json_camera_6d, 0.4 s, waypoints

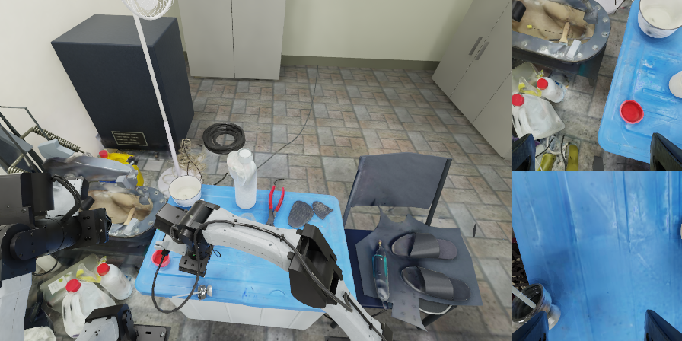R -160 253 722, -16 61 77, 21 -75 63, 59. L -358 117 557, -13 8 99, 98 -12 14, 70. Camera 791, 2 -69 -72
{"right": {"position": [-0.160, 0.253, 0.722], "rotation": [-0.965, -0.263, 0.003, 0.206, -0.747, 0.632], "gripper": 0.059}, "left": {"position": [-0.358, 0.117, 0.557], "rotation": [-0.126, -0.990, 0.060, 0.983, -0.117, 0.142], "gripper": 0.070}}

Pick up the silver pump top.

{"right": {"position": [-0.157, 0.267, 0.713], "rotation": [-0.989, -0.134, 0.060, 0.140, -0.723, 0.677], "gripper": 0.059}, "left": {"position": [-0.358, 0.118, 0.557], "rotation": [-0.127, -0.990, 0.063, 0.983, -0.117, 0.141], "gripper": 0.071}}
